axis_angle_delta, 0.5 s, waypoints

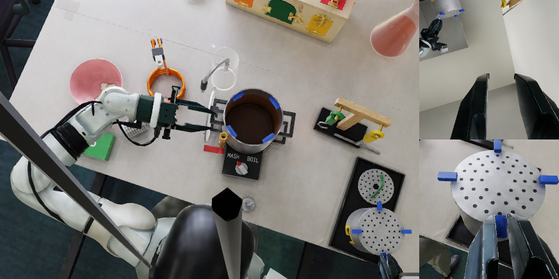R 141 -354 125, 79 32 -53, 38 -93 0, 9. L 246 93 262, 25 -94 -22, 95 19 27, 23. Camera 87 24 936, 18 7 -98, 38 -92 0

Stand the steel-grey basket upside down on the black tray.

right position: 0.0 0.0 -2.6; rotation: -0.59 -0.59 -0.55 0.9; gripper: 0.0
left position: 0.0 0.0 0.0; gripper: 2.4
